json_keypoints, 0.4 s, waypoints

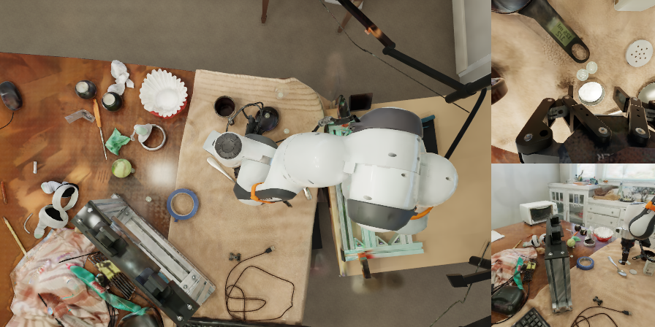R 432 -132 20, -2 1 -100, -16 99 1, 66. Camera 401 -13 1252, 0 -8 -100, -100 9 -1
{"arm": {"points": [434.5, -132.2, 139.6, 438.9, -174.1, 19.2, 424.7, -88.9, 20.0]}}

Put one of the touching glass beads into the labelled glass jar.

{"arm": {"points": [438.6, -131.9, 133.7, 445.2, -174.4, 13.6, 430.8, -89.2, 13.8]}}
